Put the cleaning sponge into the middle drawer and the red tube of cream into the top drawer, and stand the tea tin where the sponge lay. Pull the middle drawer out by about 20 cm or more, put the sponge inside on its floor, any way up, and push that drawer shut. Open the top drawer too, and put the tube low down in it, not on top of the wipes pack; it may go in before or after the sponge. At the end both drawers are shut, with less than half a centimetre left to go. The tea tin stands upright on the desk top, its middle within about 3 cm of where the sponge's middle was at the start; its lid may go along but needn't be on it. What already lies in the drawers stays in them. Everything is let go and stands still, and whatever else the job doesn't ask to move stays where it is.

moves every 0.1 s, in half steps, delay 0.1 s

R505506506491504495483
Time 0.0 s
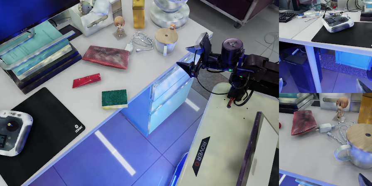C558 R543650386416527548550504586087 L475647252410519540542508590087

R512512514483508488483
R524524526464516482491
R532532533451522477500
R546554544431532483500
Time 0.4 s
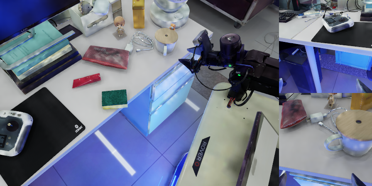C558 R548655392427546550561513578071 L475647252410519540542508590087

R557570552420542491500
R566576552417550508500
R569574549422554523500
R570568548431558536500
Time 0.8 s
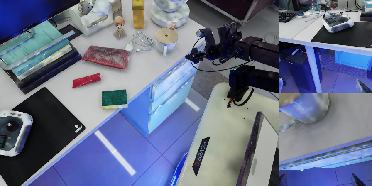C558 R562671403443572540582545536071 L475647252410519540542508590087

R571562550438560542500
R572556547450560547500
R571552545459558547500
R563544538471550545500
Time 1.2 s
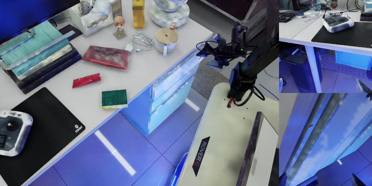C558 R578685411440572536569569478071 L475647252410519540542508590087

R556536533478544542500
R538524523487532533500
R523514515493522526500
R508502507497510517500
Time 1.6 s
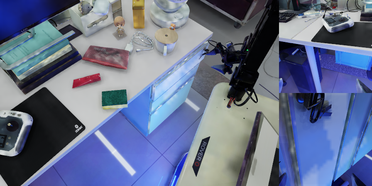C558 R587692416436564543547576456071 L475647252410519540542508590087

R498496501500504509500
R492494497501500506500
R493496495499500507500
R494496496499500507500
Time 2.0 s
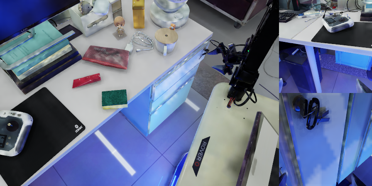C558 R588692417436563544545577455071 L475647252410519540542508590087

R493496495
R494496496
R496498497
hold
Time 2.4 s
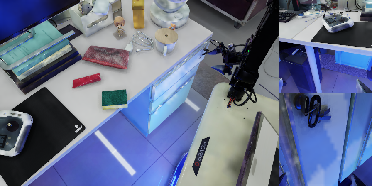C558 R587691416435562544543578454071 L475647252410519540542508590087

hold
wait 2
R495502507
R490506512
R479512526
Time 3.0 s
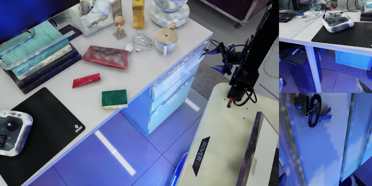C558 R586692417434561544542578454071 L475647252410519540542508590087

R470518535
R471520541
R476518541502504495500
R484514535502504495500
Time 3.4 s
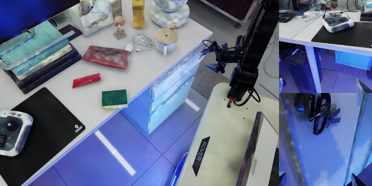C558 R580695423433561543542579454071 L475647252410519540542508590087

R489512528502504495500
R493512521
R494512519
R498514514
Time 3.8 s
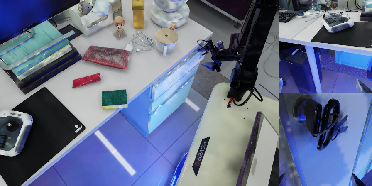C558 R577697426434562543542578453071 L475647252410519540542508590087

R503516510502500495500
R512524501495500489500
R518534491489502483500
R524544481485504478500
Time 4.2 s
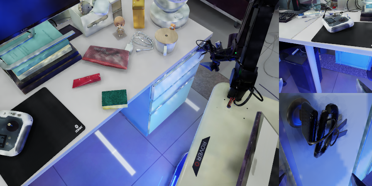C558 R576698427432561542543579455071 L475647252410519540542508590087

R532554475480506474500
R538552468479508475500
R541550462479510475500
R551550450477512476500
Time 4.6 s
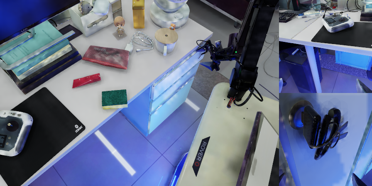C558 R577698426431560541544579458073 L475647252410519540542508590087

R559550444477512476500
R571550432476512474500
R578550424478510473500
R589550414479508470500
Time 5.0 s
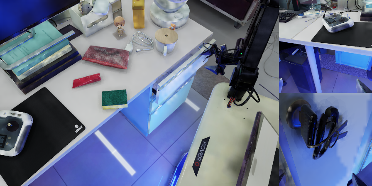C558 R585698419431559542541580457073 L475647252410519540542508590087

R594550409479506470500
R595550404478502469500
R597550403480496468500
R596548401479490466500
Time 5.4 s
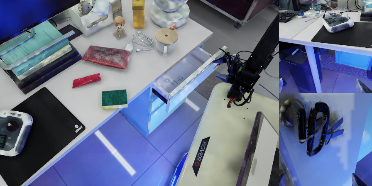C558 R597699405434558547536580452073 L475647252410519540542508590087

R594548400480484468500
R587546406480482469500
R583546410481480471500
R573546422484478472500
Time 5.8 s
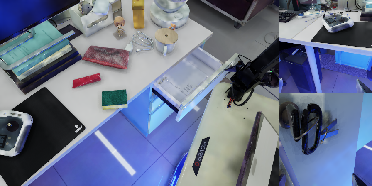C558 R609699394436560548536578449073 L475647252410519540542508590087

R566546430484478472500
R556546441484480472500
R548546448484480472500
R540546458485482474500
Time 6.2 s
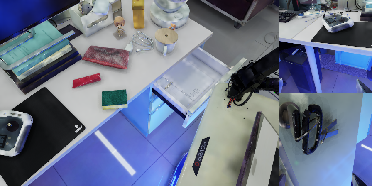C558 R614699388436561547537578450073 L475647252410519540542508590087

R533546464483482475500
R531546467483482475500
R529546468483482475500
R529546468483482475500
R531546467483482475500
R531546467483482475500
R529546468483482475500
R520532477490482480500
R510520488496482487500
R504504496500484491500
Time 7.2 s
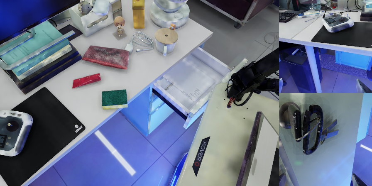C558 R615699387436561546539578451073 L475647252410519540542508590087

R496486502505488497500
R504480494504492498500
R505472484
R507460470495490503500
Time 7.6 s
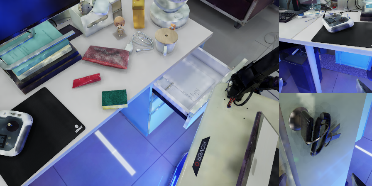C558 R617696387436562546544578455071 L475647252410519540542508590087

R507450461490482503500
R471432463477450503500
R432416467464422500500
R400412473461404497500
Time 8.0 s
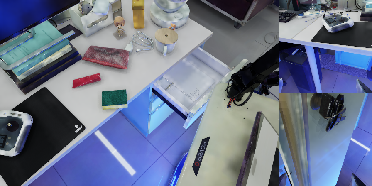C558 R614685383430568520558571461071 L475647252410519540542508590087

R392414475460404495500
R391428478469410495489
R395438481478416495489
R395448485489422496494
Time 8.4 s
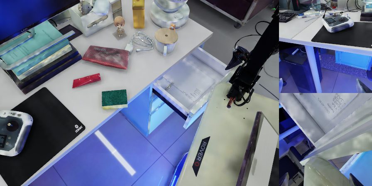C558 R594672381439571465577563494061 L475647252410519540542508590087

R393454490497426499500
R386460491505428502500
R382464491510430502500
R375466490516432505500
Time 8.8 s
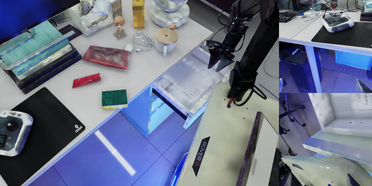C558 R572665380464574443569563537061 L475647252410519540542508590087

R370468490521434505500
R367476492528438506500
R365482493530444507500
R365486493536450509500
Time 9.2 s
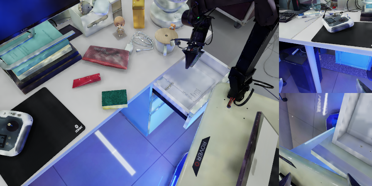C558 R545659378484581444540557572061 L475647252410519540542508590087

R369490496538454508500
R367492497540458509500
R367494497541462511500
R365494497543468515500
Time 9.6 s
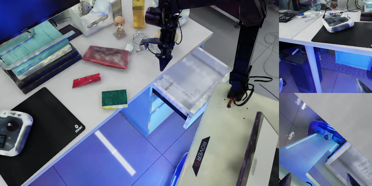C558 R518657376491592461510540591061 L475647252410519540542508590087

R364494500542472517500
R360496502538476519500
R359496503537478520500
R360496505534480523500
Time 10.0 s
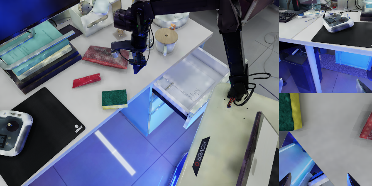C558 R490657374485597480490519598061 L475647252410519540542508590087

R358494505529482528500
R368494507525484528500
R379494508522486527500
R410494507518490522500
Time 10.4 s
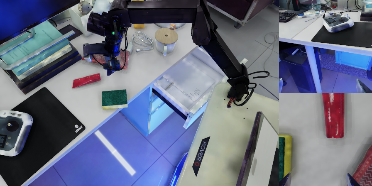C558 R465657374470595491478502597061 L475647252410519540542508590087

R436494507515492517500
R465492506510496511500
R485492505507500505500
R494492505506500504500
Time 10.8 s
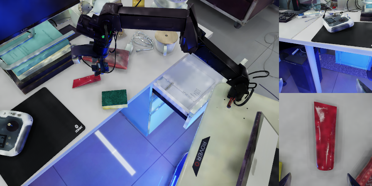C558 R457657374464593493475497597061 L475647252410519540542508590087

R494494505506500504500
R494494505506500504500
R494492505506500504500
R497492504
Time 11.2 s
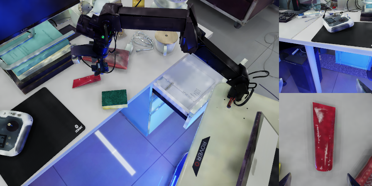C558 R457657375464593495474495597061 L475647252410519540542508590087

R496494502
R498494501
R500494500
R498494501
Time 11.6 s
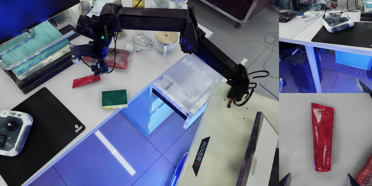C558 R457657375463593496474494596061 L475647252410519540542508590087

hold
hold
hold
hold
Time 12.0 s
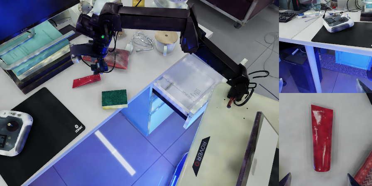C558 R456656375463593496474494596061 L475647252410519540542508590087

R500512500
R498522501
R490542503
R481556503
R479564502
